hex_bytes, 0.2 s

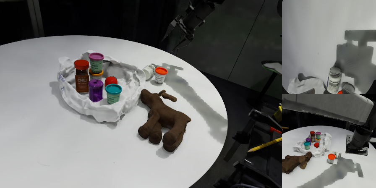R 146 223 705, -46 84 30, 80 54 -27, 56. Camera 360, 8 56 82, 99 -14 0

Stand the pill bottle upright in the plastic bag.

81482485D7F17F784C380
